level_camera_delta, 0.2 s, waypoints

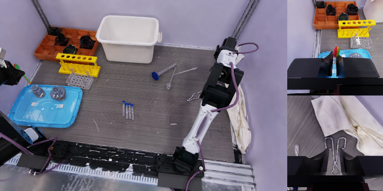R 403 771 602, 41 87 28, 57 0 -82, 30. L -552 623 516, 15 34 93, 99 1 -16, 7. Camera 828, 0 85 53, 100 0 0

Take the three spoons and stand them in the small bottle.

R500500500500499499501 L500513499500500500493
